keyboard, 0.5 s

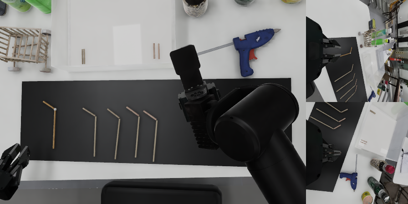R -12 746 65, -8 94 33, 95 -3 31, 4. L -474 759 -89, 20 67 71, 96 0 -27, 21. Camera 862, -16 99 5, 99 16 0

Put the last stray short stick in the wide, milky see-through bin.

R> a88 r13 w95 i6 e13 j2 x4
